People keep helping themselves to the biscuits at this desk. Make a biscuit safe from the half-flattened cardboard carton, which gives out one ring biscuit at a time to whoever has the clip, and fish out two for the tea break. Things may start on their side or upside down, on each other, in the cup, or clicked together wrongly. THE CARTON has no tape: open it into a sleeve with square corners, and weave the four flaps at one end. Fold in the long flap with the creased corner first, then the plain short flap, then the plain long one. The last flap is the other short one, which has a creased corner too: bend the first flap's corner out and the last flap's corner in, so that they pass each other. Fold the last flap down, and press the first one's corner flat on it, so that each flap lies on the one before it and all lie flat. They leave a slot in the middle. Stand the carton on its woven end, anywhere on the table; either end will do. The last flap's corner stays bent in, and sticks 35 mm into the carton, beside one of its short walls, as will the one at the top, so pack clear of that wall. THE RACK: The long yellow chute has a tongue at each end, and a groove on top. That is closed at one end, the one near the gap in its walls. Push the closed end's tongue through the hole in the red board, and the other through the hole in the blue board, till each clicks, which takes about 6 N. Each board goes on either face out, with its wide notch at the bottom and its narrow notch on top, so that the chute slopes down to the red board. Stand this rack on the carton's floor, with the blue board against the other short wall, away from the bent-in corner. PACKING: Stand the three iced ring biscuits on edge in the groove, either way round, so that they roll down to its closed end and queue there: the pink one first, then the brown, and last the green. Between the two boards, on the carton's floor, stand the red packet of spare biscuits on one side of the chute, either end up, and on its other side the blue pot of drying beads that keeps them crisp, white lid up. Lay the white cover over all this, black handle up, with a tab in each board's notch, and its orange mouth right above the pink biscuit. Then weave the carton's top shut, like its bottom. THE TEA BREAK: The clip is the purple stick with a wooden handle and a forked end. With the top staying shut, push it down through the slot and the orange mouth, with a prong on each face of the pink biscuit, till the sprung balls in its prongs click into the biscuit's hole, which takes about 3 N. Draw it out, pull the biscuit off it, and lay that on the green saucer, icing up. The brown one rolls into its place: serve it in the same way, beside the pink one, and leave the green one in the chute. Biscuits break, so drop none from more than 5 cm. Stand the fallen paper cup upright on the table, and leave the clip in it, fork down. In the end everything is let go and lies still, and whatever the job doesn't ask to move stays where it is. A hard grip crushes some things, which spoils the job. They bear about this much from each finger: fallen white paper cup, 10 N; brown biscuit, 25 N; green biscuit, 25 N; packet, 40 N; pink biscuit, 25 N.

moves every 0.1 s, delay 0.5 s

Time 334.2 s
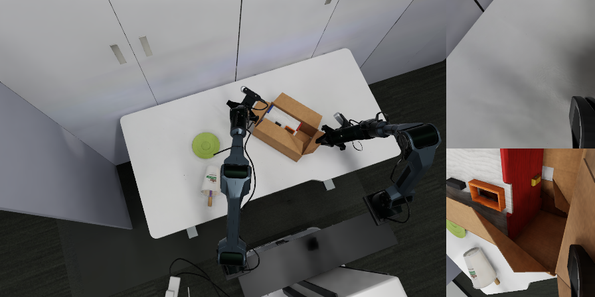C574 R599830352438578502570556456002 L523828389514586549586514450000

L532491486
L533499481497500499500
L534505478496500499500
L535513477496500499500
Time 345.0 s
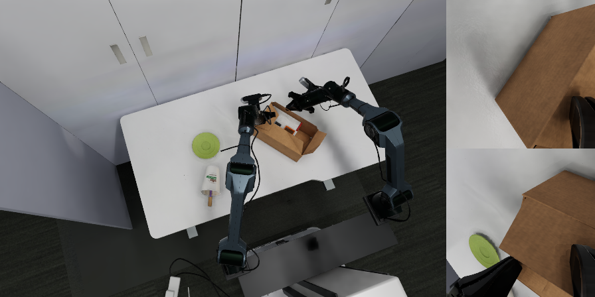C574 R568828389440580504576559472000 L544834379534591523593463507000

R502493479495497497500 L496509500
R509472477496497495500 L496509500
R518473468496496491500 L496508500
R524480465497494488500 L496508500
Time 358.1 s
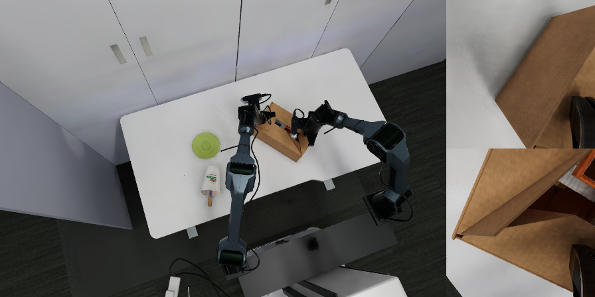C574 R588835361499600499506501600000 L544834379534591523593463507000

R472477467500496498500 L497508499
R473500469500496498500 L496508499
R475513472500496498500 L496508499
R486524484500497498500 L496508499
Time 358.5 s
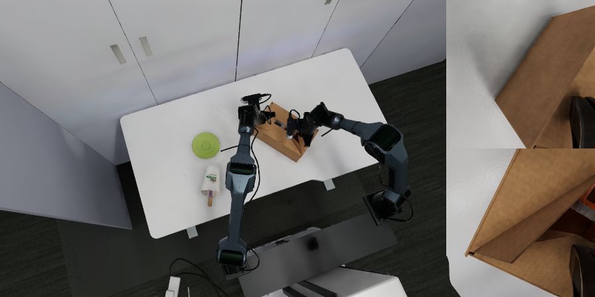C574 R582830358498600500504500600000 L544834379534591523593463507000

R495530495 L496508499
R508522506 L496508499
R519513511 L496508499
R526507515501500499500 L497508499
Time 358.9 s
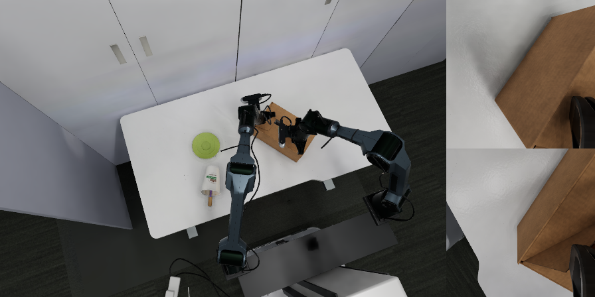C574 R572823347498600500499500600000 L544834379534591523593463507000

R527505516 L496508499
R523509515 L496508500
R520514514 L496508499
R517520511 L496508499
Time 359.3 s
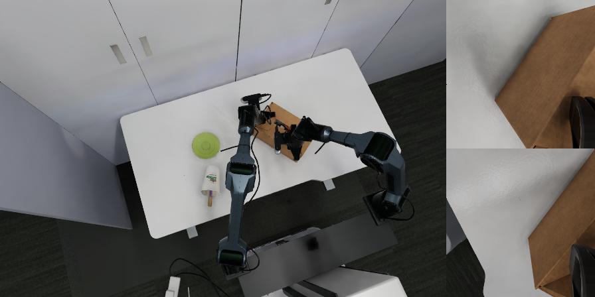C574 R571830345499600499497501600000 L544834379534591523593463507000

R515525509 L496508499
R511521504 L496508500
R508515501 L496508499
R508499500499500497500 L497508499
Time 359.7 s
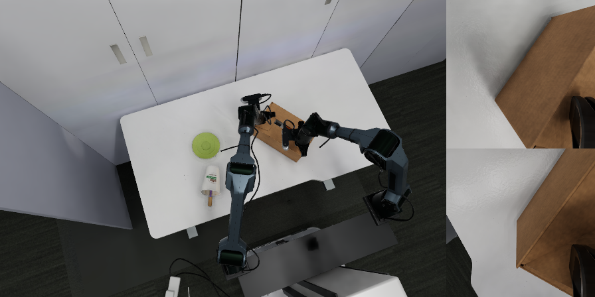C574 R579832350499600500498500600000 L544834379534591523593463507000

R509486502499500496500 L497508499
R513481514501501496500 L496508500
R513477524504501497500 L496508499
R512479529505500498500 L496508499
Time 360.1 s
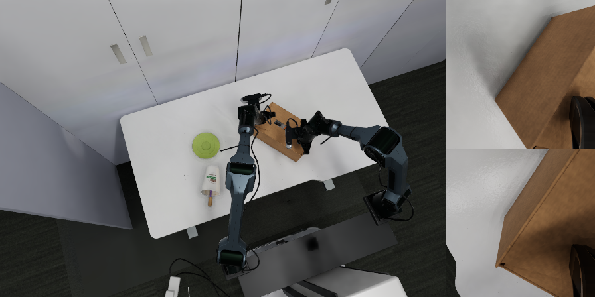C574 R582836353497600501497498600000 L544834379534591523593463507000

R511484526505500497500 L497508499
R510487521504499497500 L497508499
R509490517503499497500 L496508500
R508491514503499498500 L496508499
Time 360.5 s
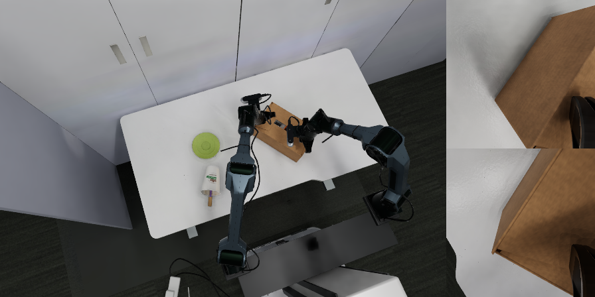C574 R584832356498600502499498600000 L544834379534591523593463507000

R507492512503499498500 L496508499
R506493510502500498500 L496508499
R505493510502500498500 L496508499
R505493509502499498500 L496508499
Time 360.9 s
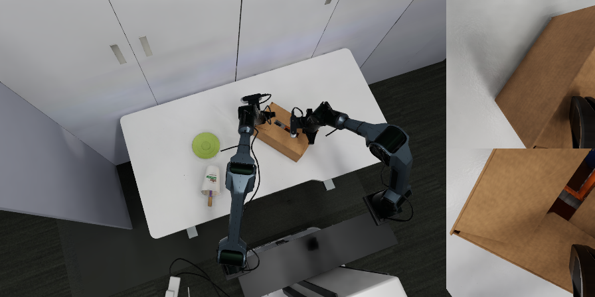C574 R586828363499600507499493600000 L544834379534591523593463507000

R505493509502499498500 L497508499
R505494508 L497508499
R504495505 L496508499
R503496503 L496508499
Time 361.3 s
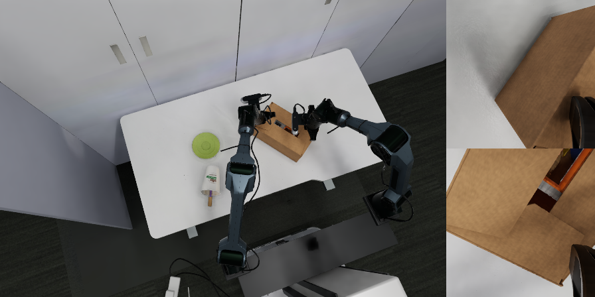C574 R588826367499600509500491600000 L544834379534591523593463507000

R502497502 L496508499
R502497502 L496508499
R502497502 L496508499
R502497502 L496508499
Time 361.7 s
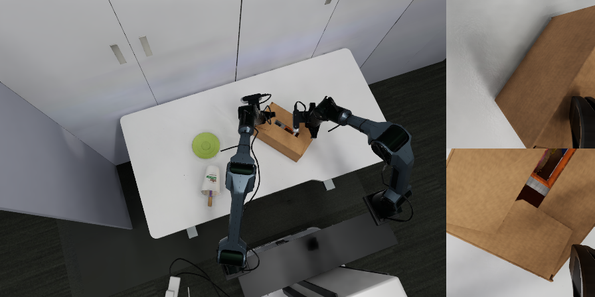C574 R589825368500599510500490599000 L544834379534591523593463507000

R501498501 L496508499
L496508499
L496508499
L496508499
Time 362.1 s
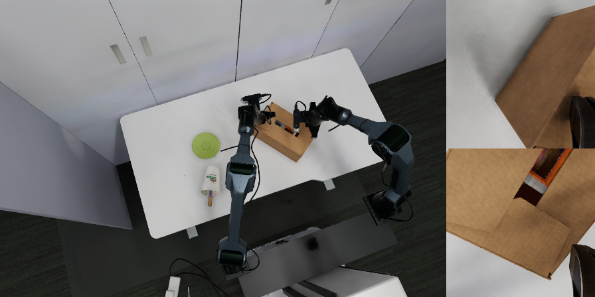C574 R589825369500599510499490599000 L544834379534591523593463507000

L497508499
L496508499
L496508499
L498497499500500500500
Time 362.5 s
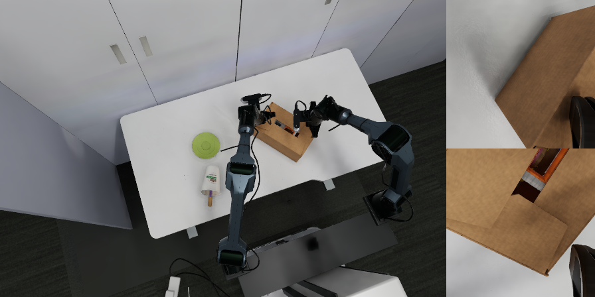C574 R589824369501599511499489599000 L544834379534591523593463507000

L501486499
L489476497501500501514
L478466495501500502506
L466464492503501503500
L458463493505501504500
L456459497509501504505
L471462505510501503505
L473463503510501503506
L471464498510502504505
L464463493510502505500
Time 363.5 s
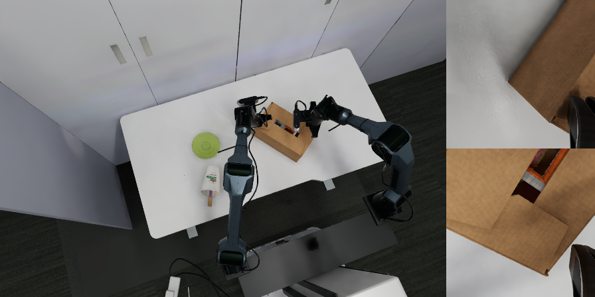C574 R589824369501599511499489599000 L537833373533593518593465509003

L472465500510501504500
L472466498510501504500
L471466493510501504500
L467466488510502505500
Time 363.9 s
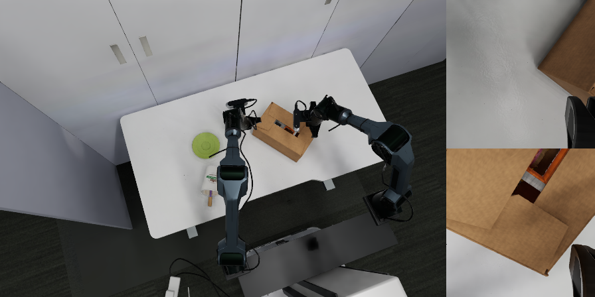C574 R589824369501599511499489599000 L526829369530594519594468508007

L475468496509501504500
L475469494509501504516
L474469489509501505516
L470469482509502506509
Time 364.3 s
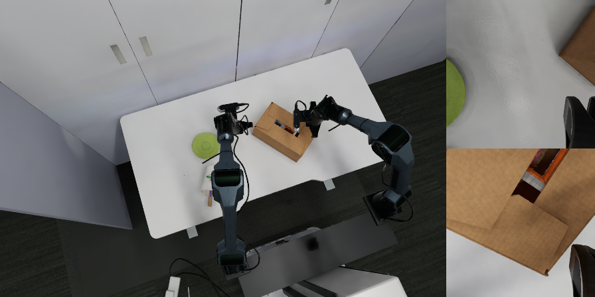C574 R589824369501599511499489599000 L516826362527594520596472506009

L477471492509501505500
L477473490509501505500
L476474485509501506500
L474474477508502506500
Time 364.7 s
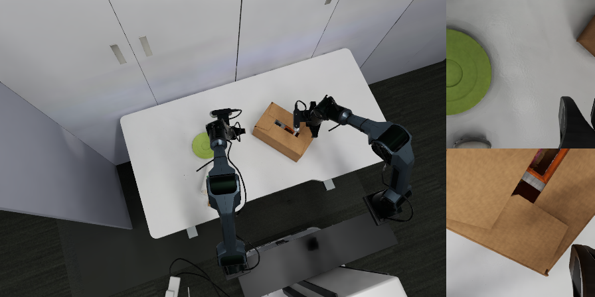C574 R589824369501599511499489599000 L508824355524595521597474505024

L480475488508502505500
L481476487508502505500
L481477482508502506500
L479477474508502507500
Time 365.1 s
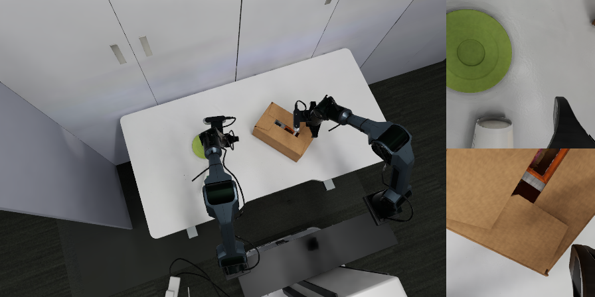C574 R589824369501599511499489599000 L502822348521595522597477504025

L483478486508501506500
L484480485508501506500
L484481480508502507500
L483482472507502507500
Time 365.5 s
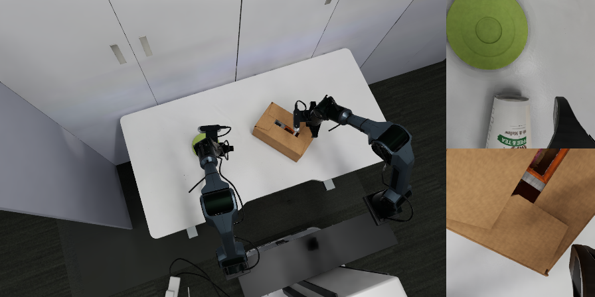C574 R589824369501599511499489599000 L496820338518596522598480503025

L486482484507502506500
L488484483507502506500
L488485478507502507500
L488487471506502507500
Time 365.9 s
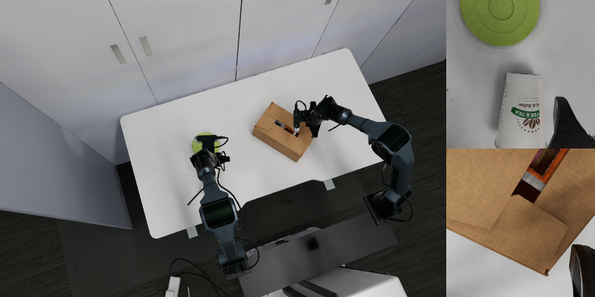C574 R589824369501599511499489599000 L492819326515596523599485501025

L489486483506501506500
L490488483506502507509
L491490478506502507509
L491492471505502508505
